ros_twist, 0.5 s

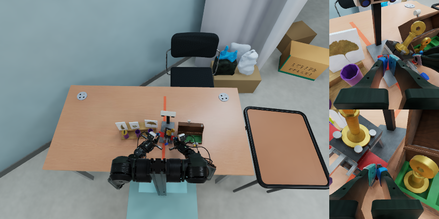R 311 -81 48, 75 52 -41, 45 -86 -25, 0. L 311 25 120, 78 -55 -31, -57 -82 0, 0. Camera -179 -37 1311, 50 2 -87, 1 -100 -1

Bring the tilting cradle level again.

right_twist: {linear: {x: -0.003, y: -0.005, z: 0.018}, angular: {x: -0.01, y: -0.01, z: -0.01}}
right_gripper: {position: 0.000}
left_twist: {linear: {x: -0.003, y: -0.017, z: 0.021}, angular: {x: 0.00, y: 0.00, z: 0.00}}
left_gripper: {position: 0.000}
